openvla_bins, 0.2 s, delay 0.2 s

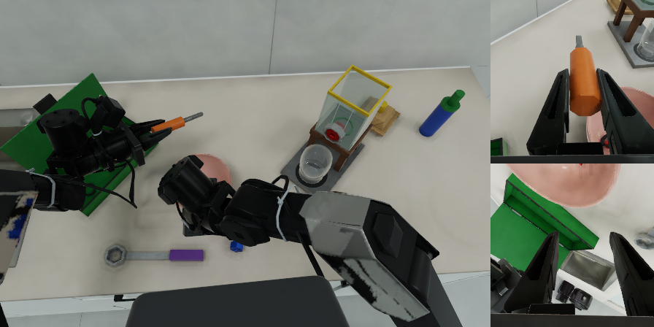R -117 77 626, -47 0 89, -3 100 -1, 39. L -172 -73 652, 78 -42 47, 62 62 -47, 22. Camera 722, 0 -47 -88

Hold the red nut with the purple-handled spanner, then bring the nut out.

127 157 135 89 137 128 94 128 128 128 128 128 128 0
